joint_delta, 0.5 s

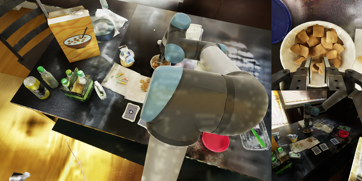R joints -191 -53 87 -126 -80 98, 711 41 82, 6 16 -98, -94 33 -1, 17. Camera 134 173 855, 45 0 -89, 0 -100 0

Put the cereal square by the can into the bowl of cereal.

R499502501500500500499
